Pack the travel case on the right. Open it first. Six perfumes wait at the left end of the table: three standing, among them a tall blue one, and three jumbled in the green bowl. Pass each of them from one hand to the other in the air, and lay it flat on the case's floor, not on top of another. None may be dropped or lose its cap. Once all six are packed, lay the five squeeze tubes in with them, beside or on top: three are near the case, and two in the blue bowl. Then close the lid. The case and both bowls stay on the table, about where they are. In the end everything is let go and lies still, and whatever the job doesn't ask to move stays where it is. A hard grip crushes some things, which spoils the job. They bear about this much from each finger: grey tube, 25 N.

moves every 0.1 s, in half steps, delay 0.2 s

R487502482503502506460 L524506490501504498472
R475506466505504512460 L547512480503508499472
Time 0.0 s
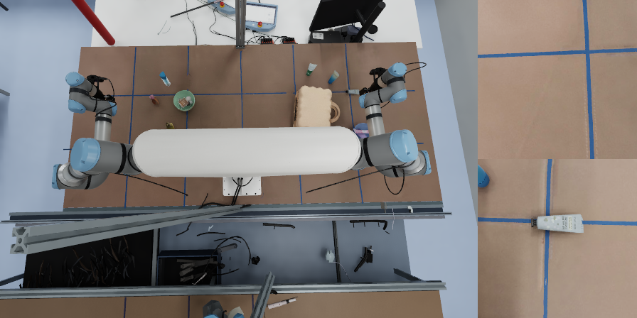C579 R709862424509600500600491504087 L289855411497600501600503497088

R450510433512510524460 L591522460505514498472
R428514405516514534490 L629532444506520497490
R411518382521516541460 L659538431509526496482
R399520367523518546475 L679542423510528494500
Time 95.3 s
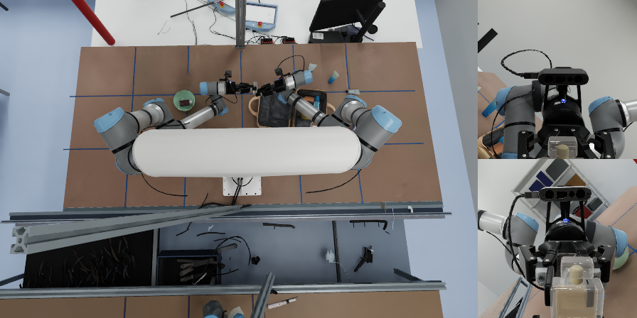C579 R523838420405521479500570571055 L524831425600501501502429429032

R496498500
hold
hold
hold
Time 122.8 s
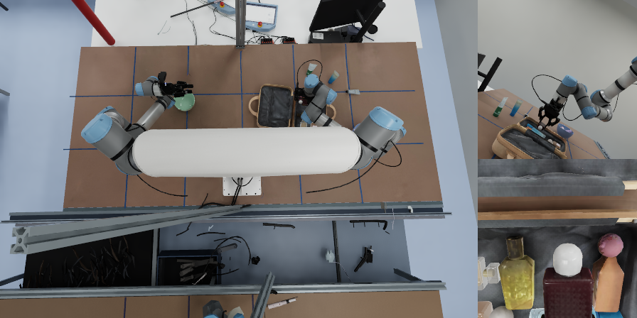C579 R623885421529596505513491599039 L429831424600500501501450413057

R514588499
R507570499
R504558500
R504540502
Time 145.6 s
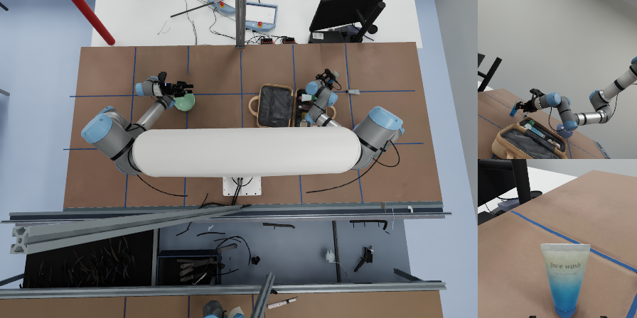C579 R660888467561564546560499420061 L430831424600500501501450413057

R509504509
R504500505
hold
hold
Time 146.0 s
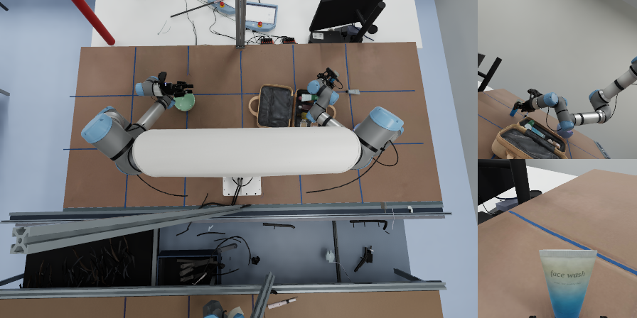C579 R662889469561564546560499420061 L430831424600500501501450413057

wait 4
R513512509
R526524519
R538534527
R544540532
R542540531
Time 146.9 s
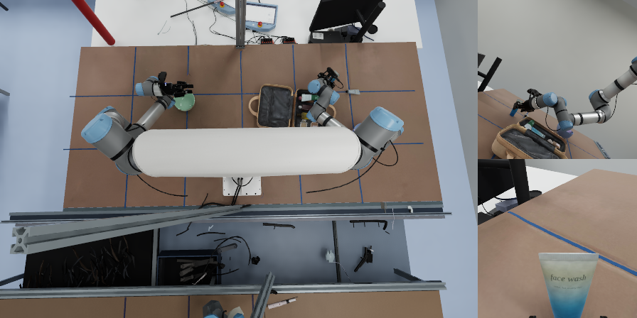C579 R664890470561564546560500420061 L430831424600500501501450413057

R539538530
R530528520
R520520513
R511512508
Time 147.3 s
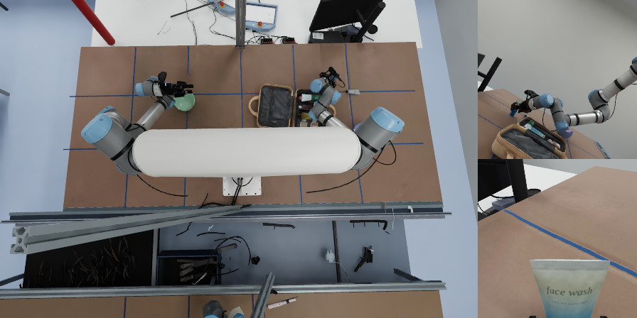C579 R669895474561564546560500420061 L430831424600500501501450413057

R505506503
R504504502
hold
hold
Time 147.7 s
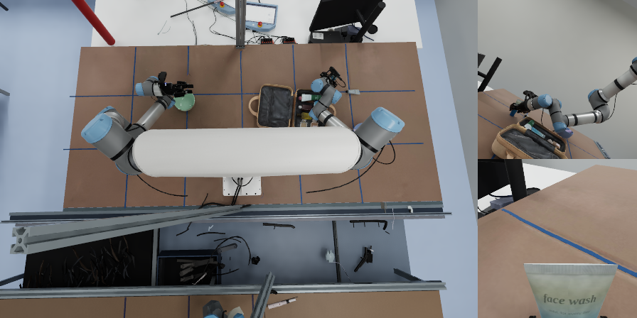C579 R670896475561564546560500420061 L430831424600500501501450413057

R500500500500500500460
R500500500500500500460
R498500499500500500460
hold
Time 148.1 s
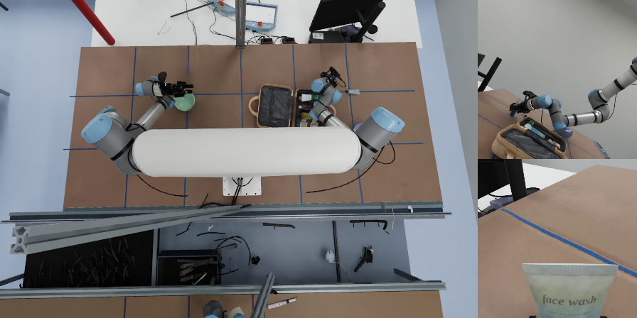C579 R671897475561564546560500420061 L430831424600500501501450413057

R498500499500500500460
R498500499500500500461
R500500500500500500462
R500500500500500500462
